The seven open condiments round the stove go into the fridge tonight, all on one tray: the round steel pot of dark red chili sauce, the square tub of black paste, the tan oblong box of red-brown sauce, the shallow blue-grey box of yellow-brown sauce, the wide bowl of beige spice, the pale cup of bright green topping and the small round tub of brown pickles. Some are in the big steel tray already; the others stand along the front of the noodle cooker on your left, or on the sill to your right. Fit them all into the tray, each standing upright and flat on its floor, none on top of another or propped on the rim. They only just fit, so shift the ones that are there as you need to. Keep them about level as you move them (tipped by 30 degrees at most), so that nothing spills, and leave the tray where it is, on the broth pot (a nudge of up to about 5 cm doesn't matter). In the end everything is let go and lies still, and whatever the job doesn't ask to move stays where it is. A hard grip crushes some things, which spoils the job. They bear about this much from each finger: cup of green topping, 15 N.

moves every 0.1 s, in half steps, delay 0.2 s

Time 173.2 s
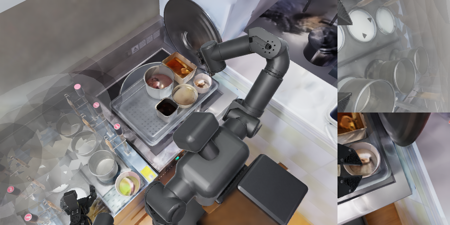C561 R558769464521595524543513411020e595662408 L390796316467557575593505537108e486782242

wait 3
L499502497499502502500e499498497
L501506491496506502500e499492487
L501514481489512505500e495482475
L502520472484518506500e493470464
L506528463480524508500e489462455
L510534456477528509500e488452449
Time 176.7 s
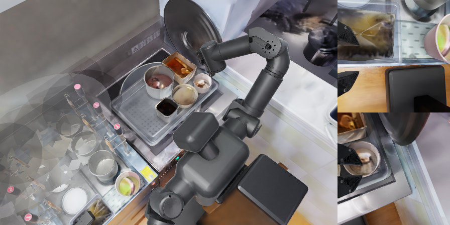C561 R558769463521595524543513411020e595662408 L410821274526593527569501428035e465741218

L501520503
L499526502
L499524502
L499520502
L499514502500502500477
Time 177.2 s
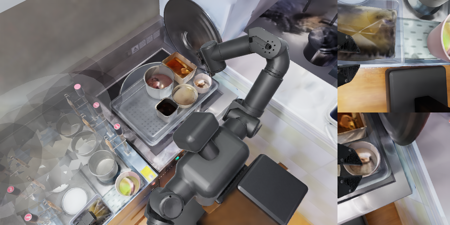C561 R558769463521595524543513411020e595662408 L410826274526593527569501428023e464741219

L500510500500502500477
L499504502502500501486
hold
hold
hold
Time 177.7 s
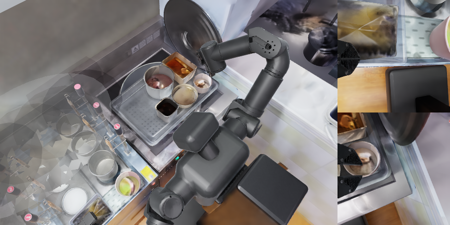C561 R558769463521595524543513411020e595662408 L410828274527593527569501427001e463741219

L499484502
L499464502
L498444503
L497436505
L495460504
L496486502
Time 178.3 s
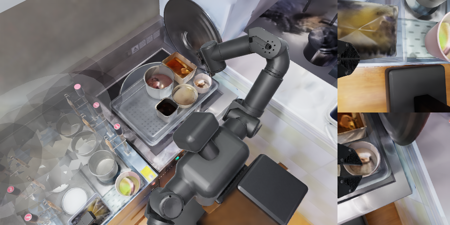C561 R558769463521595524543513411020e595662408 L411819274527593527569501428001e465741218

hold
hold
L499496502
L499496502
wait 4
L516480508
L533458515
L548438522
L555428525499504502500
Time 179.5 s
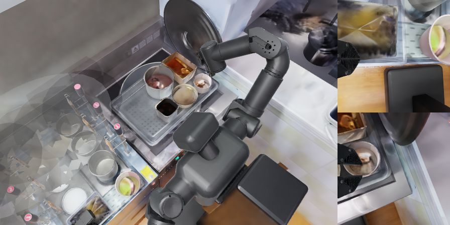C561 R558769463521595524543513411020e595662408 L414813275527593527569501428001e469740217

L560448528501508503500e532470481
L562472529502510501500e526464483
L563486518498510499500
L562488522500514500500
L565488524500518500500
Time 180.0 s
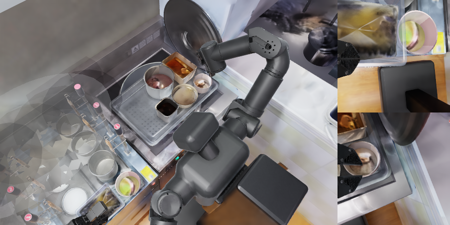C561 R558769463521595524543513411020e595662408 L429802282528593526564502424001e477736213

L563488525498520499500e507470493
L561488524500526500500e496462495
L564488523499532502500
L551490517500524500500
L549490521500528500500
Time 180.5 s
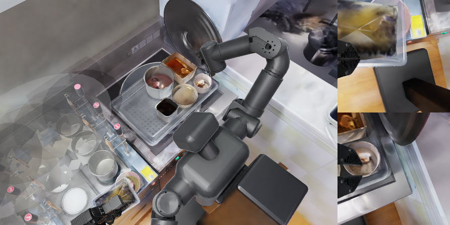C561 R558769463521595524543513411020e595662408 L445798289532593519547502412001e478732212

L554488527500534500500e468474505
L560486533500540500500e453470509
L557486531498540499500
L553486540500540500500
L552486549500540500500
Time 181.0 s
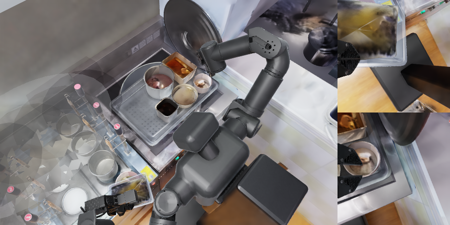C561 R558769463521595524543513411020e595662408 L458795295537593509519502402001e470728214

L532492531500524500500
L527492535500518500500
L532490550500522500500
L538488552502526501500
L531490554502518501500
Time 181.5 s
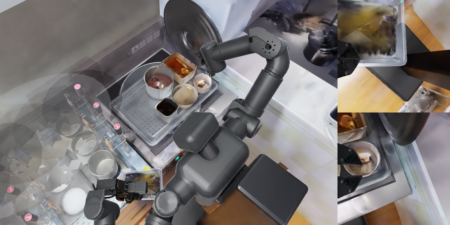C561 R558769463521595524543513411020e595662408 L468792306538593499495501400001e454726222

L528488562500514500500
L527488561500514500500
L521488562502508501500
L515490568
L513490567501498503500
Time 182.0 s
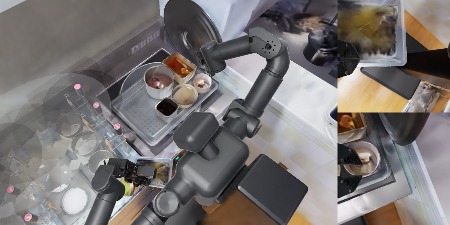C561 R558769463521595524543513411020e595662408 L476789321538592495483502401001e435722240

L511488567501492503500
L506488571502486501500
L502488569502486501500
L501488570502480501500
L501488575502476501500
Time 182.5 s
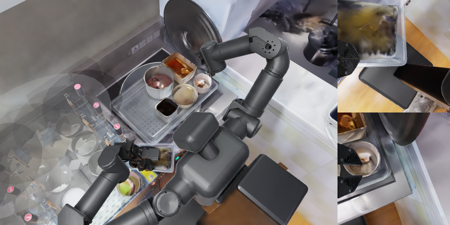C561 R558769463521595524543513411020e595662408 L479786338538592498492501400001e425716259

L497488565501478503500
L497488565501474503500
L494486573502470501500
L494488556503478502500
L494490556502476501500
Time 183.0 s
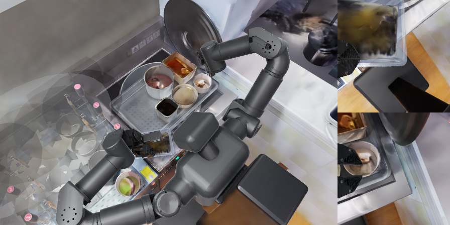C561 R558769463521595524543513411020e595662408 L479784355537593507516501401001e421713275

L494490566500470500500
L491492557503478502500
L492496555503478502500
L492498567500472500500
L493496560502478501500
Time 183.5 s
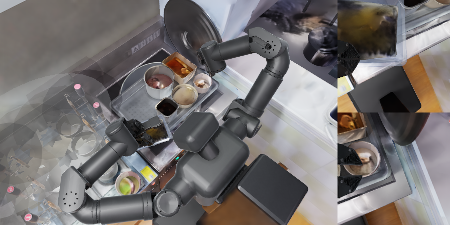C561 R558769463521595524543513411020e595662408 L478782368534593515538501407001e421711288

L493498560502478501500
L491498568502474501500
L488496572502476501500
L487496570503478499500
L486496575503478499500
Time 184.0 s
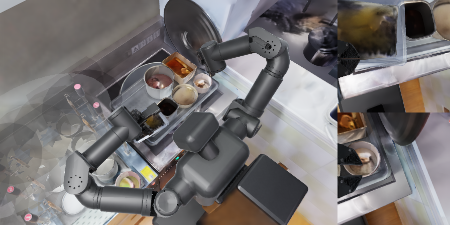C561 R558769463521595524543513411020e595662408 L476782384530593522557501418001e423713302

L486494572500480500500
L486492572500484500500
L482492574502484501500e522478546
L478492572502486501500e523472542
L474492572503488502500
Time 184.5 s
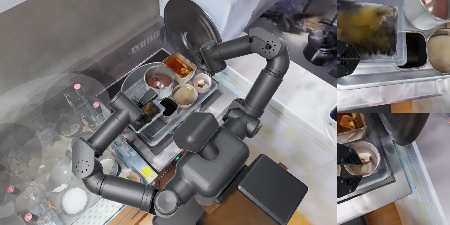C561 R558769463521595524543513411020e595662408 L473781402527593526570500429001e428714316

L472498570503490502500
L478500562502494501500
L484500542e519482525
L486510529e512488518
L484518523501498503500
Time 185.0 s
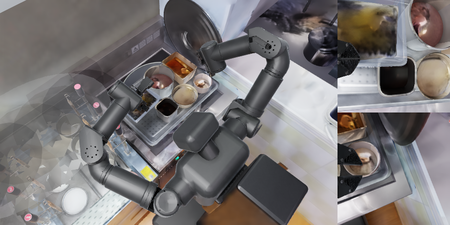C561 R558769463521595524543513411020e595662408 L469781417525592529574501433001e433711325

L487520523
L492518519
L493514514
L492512512
L492508512
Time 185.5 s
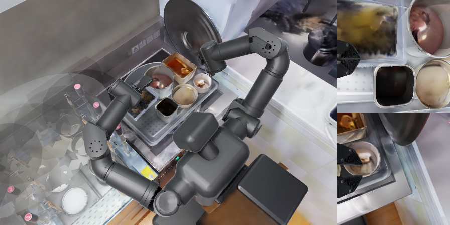C561 R558769463521595524543513411020e595662408 L467785421524593529575501434001e435711328

L493508510
L493508510
L495508511
L493506510
L496504507
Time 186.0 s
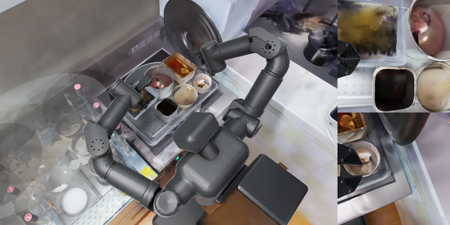C561 R558769463521595524543513411020e595662408 L466788423524593529575501434001e435712329

L495502504
L495500504
L495498504
L495498504
L498498503
L498498503
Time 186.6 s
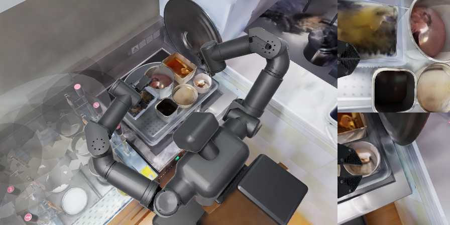C561 R558769463521595524543513411020e595662408 L466788423524593529575501434001e436713330

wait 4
L499518502
L497536505
L499554502
L499560502498502499500
L500562500
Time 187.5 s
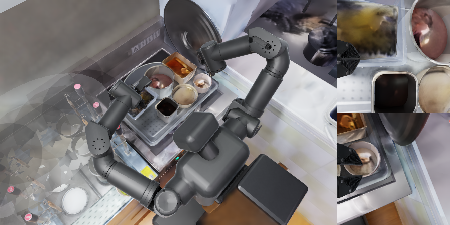C561 R558769463521595524543513411020e595662408 L465793425523593530575502434001e436716330

L500562500498502499500
L501550498
L502536497
L501528498
L501526498
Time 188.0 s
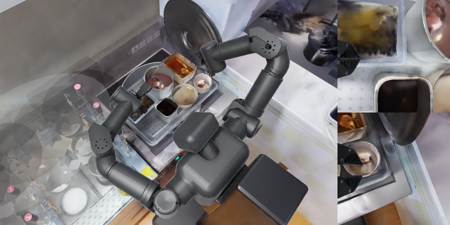C561 R558769463521595524543513411020e595662408 L465806425524593529574502433001e436722331

L501520498
L503512499
L503504499500500500516
L502502497498500499516
L503484495498500499524
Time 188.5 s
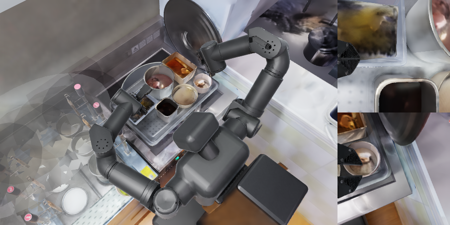C561 R558769463521595524543513411020e595662408 L464809426524593529574502433003e437723331

L503464495498500499516
L503436495498500499510
L499418494
L498410499
L498410499e501460496
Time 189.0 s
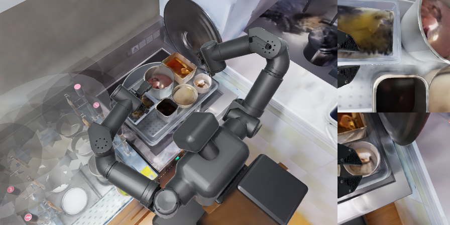C561 R558769463521595524543513411020e595662408 L465797425524593529574502433027e437718331

L499410497e502460497
L502410497
L501448496
L501486498
L502508494
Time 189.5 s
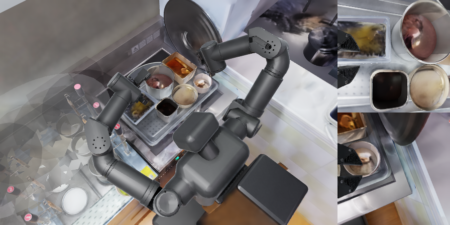C561 R558769463521595524543513411020e595662408 L465775426524592530574503432027e437708330

L502508494
L502508494
L502508494
L502506494
L502504497
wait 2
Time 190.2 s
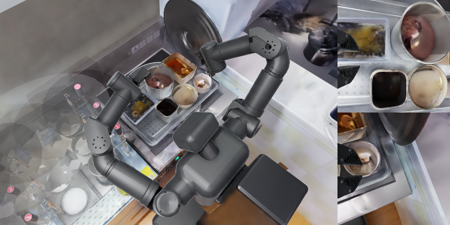C561 R558769463521595524543513411020e595662408 L465776425524593529574502433027e437707330

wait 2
Le499498497
L501502496502502504500e496494495
L500504493504504505500e495488489
L503508485504504505500e492482483
L502512479504502508500e490478479
L504514472506504509500e491474474
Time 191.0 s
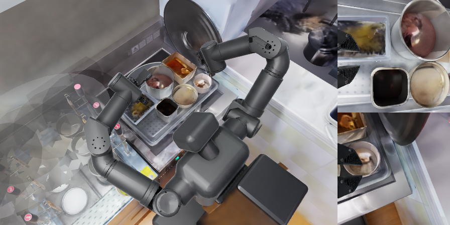C561 R558769463521595524543513411020e595662408 L466778423523593530573504431027e436705328

L506518463506502509500e489470469
L502524453503498509500e489466466
L502526443503496507500e489464462
L500528435503494507500e487462455
L496530423501488506500e489462452
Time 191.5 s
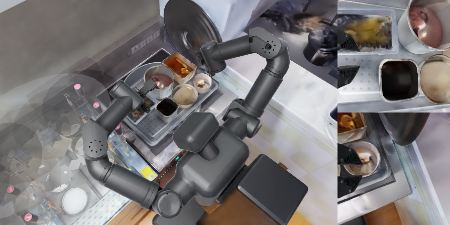C561 R558769463521595524543513411020e595662408 L469784413517593534572511432027e434698320

L497532414499484504500e491462448
L490532407499480504500e492464444
L488530398498474503500e493466442
L485526389495470504500e494468441
L484522384492466504500e497470440
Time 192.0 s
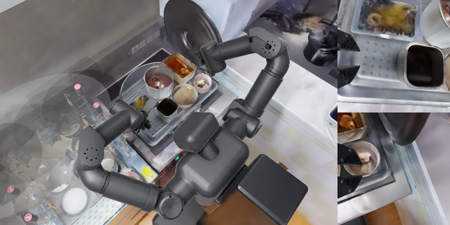C561 R558769463521595524543513411020e595662408 L468792391508593536583514445027e431689308

L485520382489464505500e498474441
L485518379488464507500e500478442
L486514377488464507500e502480443
L490508378486464507500e503484445
L493504380483466508500e502488451
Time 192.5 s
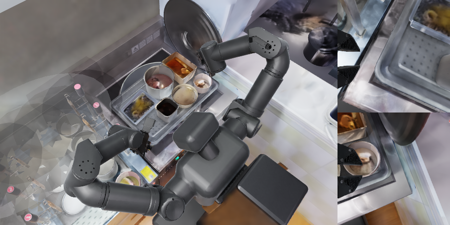C561 R558769463521595524543513411020e595662408 L464798360493596527595515473027e431684294

L497502390483468508500e504490455
L500498399486472507500e503492459
L501496412487478506500e503494463
L502496429488482507500e503496471
L502496451492488504500e502498482
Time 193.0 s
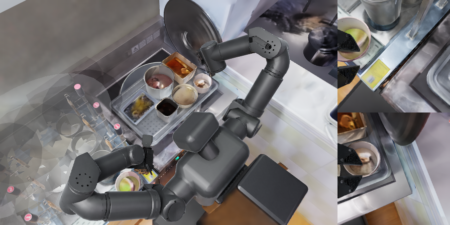C561 R558769463521595524543513411020e595662408 L464798332481598508598519497027e431681284

L503496471494494501500e502498487
L499496490e502498494
hold
hold
hold
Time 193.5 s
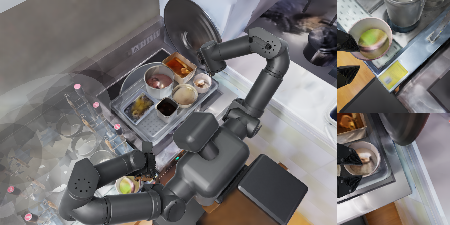C561 R558769463521595524543513411020e595662408 L464797324479598503598521502027e431682281

hold
L494522501
L488544499
L488558492
L488558492
L491558492
L490558493
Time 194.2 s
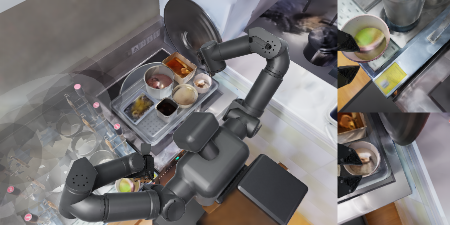C561 R558769463521595524543513411020e595662408 L461807325478598504598521502027e428687284

L493550493e482548509
L494542494e485542504
L496540495
L492540497
L496532495
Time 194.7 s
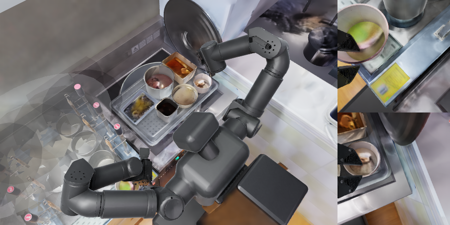C561 R558769463521595524543513411020e595662408 L459819325478598504598521502027e424697287

L498524496
L499514497500500500479
L499506497500500500479
L501502498500500500485
hold
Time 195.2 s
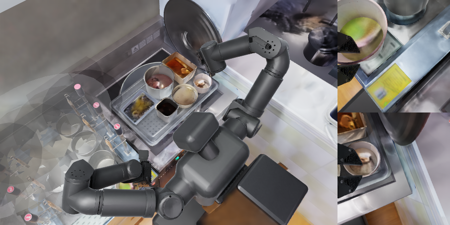C561 R558769463521595524543513411020e595662408 L458823324479598503598521502009e423701289

hold
hold
hold
hold
L498484499
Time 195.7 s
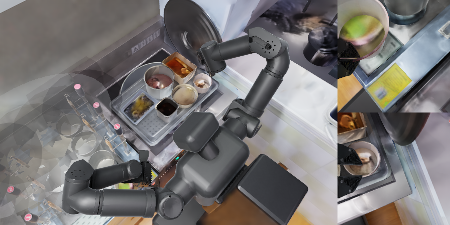C561 R558769463521595524543513411020e595662408 L458824324479598503598521502003e423700288

L498466499
L498446503
L498436506
L497458508
L497484508
hold
